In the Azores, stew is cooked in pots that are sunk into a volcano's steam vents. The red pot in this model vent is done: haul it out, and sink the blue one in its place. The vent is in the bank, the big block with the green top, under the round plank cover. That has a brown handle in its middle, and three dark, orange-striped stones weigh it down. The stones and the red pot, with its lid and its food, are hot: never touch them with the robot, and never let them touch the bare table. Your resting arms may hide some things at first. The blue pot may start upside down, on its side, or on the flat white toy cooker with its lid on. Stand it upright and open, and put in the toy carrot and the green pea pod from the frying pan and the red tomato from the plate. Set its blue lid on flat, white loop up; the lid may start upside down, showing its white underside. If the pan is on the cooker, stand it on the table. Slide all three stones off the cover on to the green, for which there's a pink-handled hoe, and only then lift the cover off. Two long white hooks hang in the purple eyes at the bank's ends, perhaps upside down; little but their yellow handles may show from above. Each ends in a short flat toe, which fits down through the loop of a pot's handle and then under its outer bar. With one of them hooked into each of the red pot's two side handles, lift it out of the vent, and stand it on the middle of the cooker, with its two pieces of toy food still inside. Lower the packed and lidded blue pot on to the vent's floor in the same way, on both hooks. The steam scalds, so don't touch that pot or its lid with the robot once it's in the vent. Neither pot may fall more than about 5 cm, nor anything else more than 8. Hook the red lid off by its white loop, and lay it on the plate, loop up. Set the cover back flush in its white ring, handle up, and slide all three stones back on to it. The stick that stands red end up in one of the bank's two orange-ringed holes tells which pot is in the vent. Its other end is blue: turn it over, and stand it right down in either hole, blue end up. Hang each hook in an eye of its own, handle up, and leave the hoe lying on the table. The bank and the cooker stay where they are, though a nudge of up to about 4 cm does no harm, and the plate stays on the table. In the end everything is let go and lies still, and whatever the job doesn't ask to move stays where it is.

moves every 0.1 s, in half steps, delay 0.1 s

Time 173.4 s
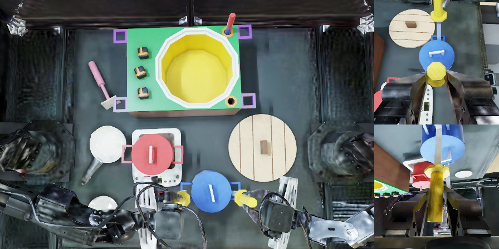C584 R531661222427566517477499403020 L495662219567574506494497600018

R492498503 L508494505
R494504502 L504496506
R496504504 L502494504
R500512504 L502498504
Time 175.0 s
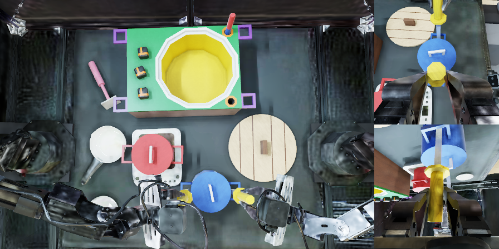C584 R531667222426565517476498403020 L496668220567574506494497600018

L494506502
L494504502
L492504503
L492504503
L494502502
L494502502
L494502502
L494502502
L494500502
L494502502
L494500502
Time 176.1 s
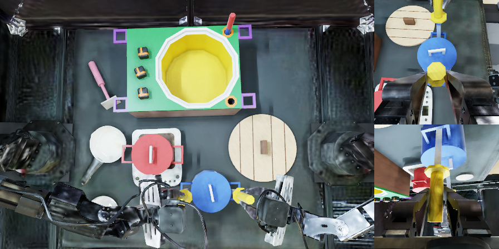C584 R531667222426566517476498403020 L496669220567574506494497600018

L496498500
L496496500
L496496500
L498494502
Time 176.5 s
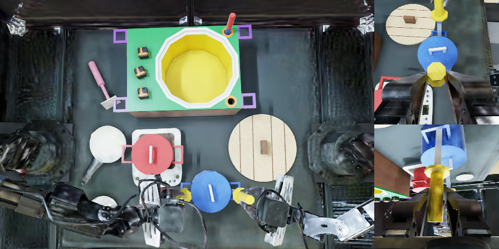C584 R531667222426566517476498403020 L495670220567574507494497600018

L498494500
L498494500
L498494500
L498494500
L498494500
L498494500
L498492500
L498492500
L498492500
R506498500500502500490 L494488504500502500490
R512496499500506500490 L493482511500506500490
R520496499 L485486511
R524496496 L481490511
R520496499 L482496507
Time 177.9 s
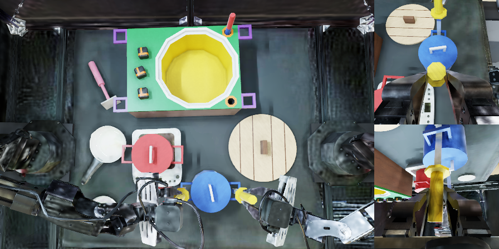C584 R533668222427566519474499404020 L493669221567574505496497600018

R514496499 L488498503
R508494501 L492496501
R506494500 L496496498
R504490500 L498488500
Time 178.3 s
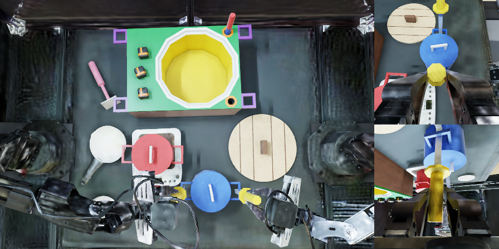C584 R535667222427566519474499404020 L492668222567574505496497600018

R502484498 L498484500
R500474498 L500474498
R496466496 L504464498
R496460496 L506458498
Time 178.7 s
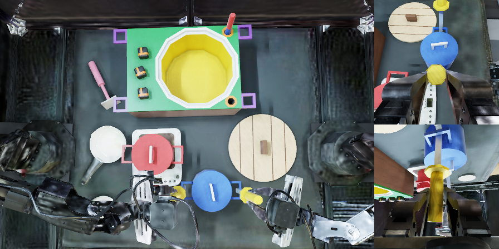C584 R536666222428566520473500404020 L491667222566575505496497600018

R496456496 L506452498
R496454498 L506452498
R496450498 L504448498
R496462498 L504458498
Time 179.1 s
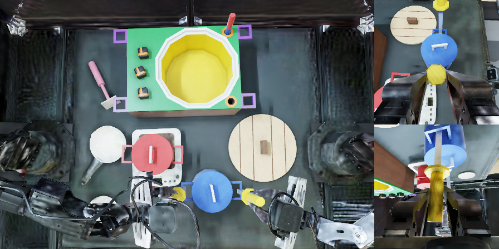C584 R535660222428566520473500404020 L491662222566575506496496600018

R496474498 L504472498
R496484498 L506480498
R496486498 L506482498
R496486498 L504484498
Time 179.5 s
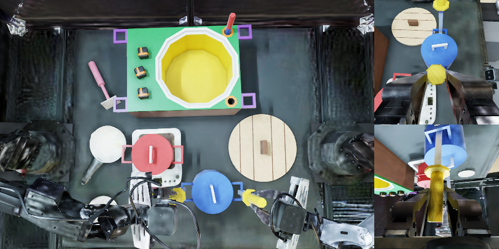C584 R535658222428567520473500404020 L491660222566575505496497600018

R496486498 L506484498
R496488498 L504484498
R498490500 L504484498
R498490500 L504484498
R498490500 L506484498
R498492498 L506482498
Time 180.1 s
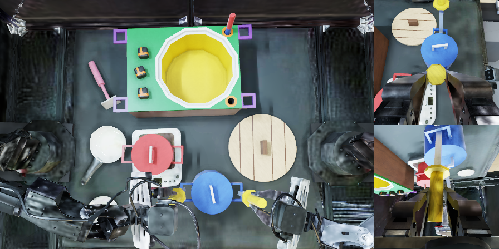C584 R535658222428566520473499404020 L491659222566575505496497600018

R496492498 L504486498
R496492498 L504488498
R496492498 L504488498
R496492498 L502490498
R496492498 L502490498
R498494498 L502490498
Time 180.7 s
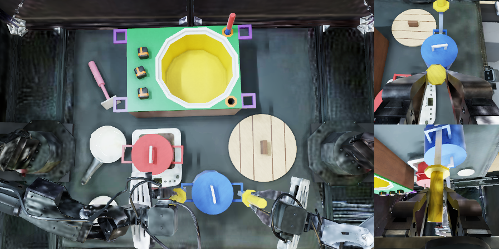C584 R535657222428566519473499404020 L491659222566575505496497600018

R500496500 L502490500
R500496500 L502490500
R500496500 L504490500
R500496500 L504494498
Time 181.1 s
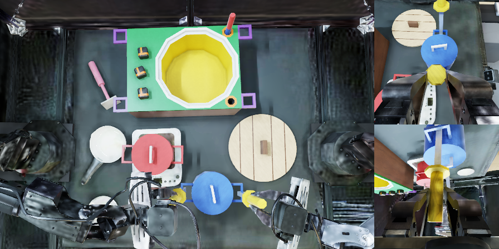C584 R535657222427566519473499404020 L491658222566575505496497600018

R498496500 L502496498
hold
R500496500
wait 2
R502472502 L504478504500500504490
R502446506 L507458508499502510490
R501432520 L504444522499500508490
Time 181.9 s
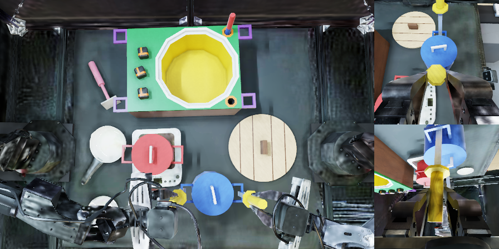C584 R535654222427566519474499403020 L492655221566575504497497600018

R498432532 L501446536498498506490
R496442552 L496450554
R493448565 L495450567
R493450571 L493450573
